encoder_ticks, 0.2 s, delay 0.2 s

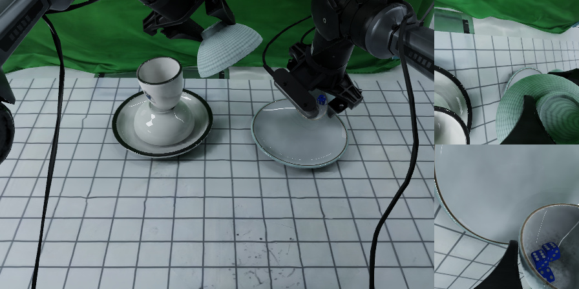R joints 19 136 -120 -18 57 -104, 526 -167 77, 33 -12 -94, 76 63 19, 72. L joints -18 134 -136 -28 61 -14, 535 21 210, 40 -60 -70, -13 -79 60, 49. Camera 20 13 505, 67 0 -74, 1 -100 1
2265,3591,688,1843,2699,868,72,1846,3567,495,1730,2743,1892,49

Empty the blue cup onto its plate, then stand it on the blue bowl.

2265,3588,690,1842,2697,872,32,1846,3567,495,1730,2743,1892,7
